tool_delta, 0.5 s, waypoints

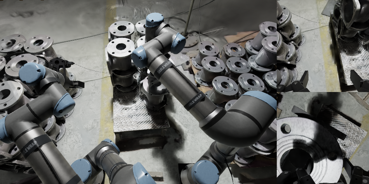R 64 676 607, 0 100 0, -79 0 -61, 73. L -341 646 473, 1 88 48, 100 1 -2, 88. Camera 1069, -1 83 56, 100 1 0

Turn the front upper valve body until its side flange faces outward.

R459482501500501587499 L500500500500500500501
